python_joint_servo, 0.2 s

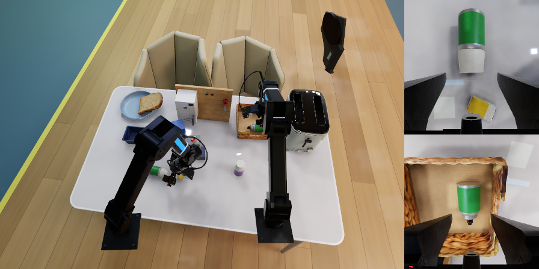R joints -4 156 131 -61 -2 -91, 507 -330 101, 0 -1 -100, -99 10 0, 59. L joints -40 136 63 -27 -27 63, 271 136 64, 16 47 -87, 95 -31 1, 71. Camera -191 -28 1101, 54 0 -84, -4 -100 -3
right.servo_j([-0.065, 2.731, 2.283, -1.069, -0.028, -1.589])
right.gripper.move(0.059)
left.servo_j([-0.697, 2.372, 1.093, -0.466, -0.465, 1.105])
left.gripper.move(0.071)

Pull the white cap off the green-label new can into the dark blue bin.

right.servo_j([-0.077, 2.718, 2.295, -1.098, -0.064, -1.609])
left.gripper.move(0.072)
